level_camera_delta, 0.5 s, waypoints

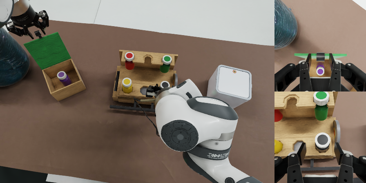R 114 599 298, 7 73 68, 99 1 -12, 58. L -383 532 498, -13 97 23, 88 0 48, 45. Camera 777, 1 91 42, 100 -1 0

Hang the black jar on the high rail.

R505495495504500499501 L500500500500500500499
